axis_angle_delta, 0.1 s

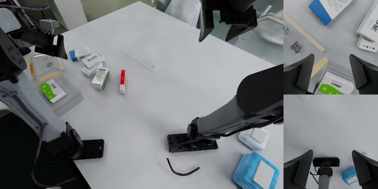R 271 -273 319, 46 -1 -89, -2 -100 0, 87. L 448 378 113, 56 -20 -80, -34 -94 0, 78. Camera -83 -2 552, 52 -6 -85, -7 -100 3

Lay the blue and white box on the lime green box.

right position: 0.0 0.0 0.0
left position: 3.3 -1.3 -0.2; rotation: 0.01 -0.21 -0.98 15.4; gripper: 7.7
